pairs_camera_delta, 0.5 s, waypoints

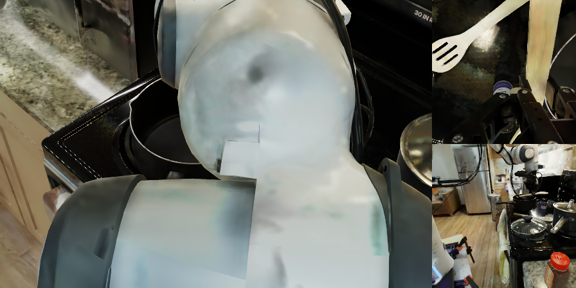R 81 -34 943, 2 61 79, -96 -21 19, 22. Camera 832, 0 -68 -74

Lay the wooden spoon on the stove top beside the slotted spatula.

position x=+45 y=+8 z=+2 rotation rx=+4.3 ry=+25.0 rz=+26.8 grip=-22
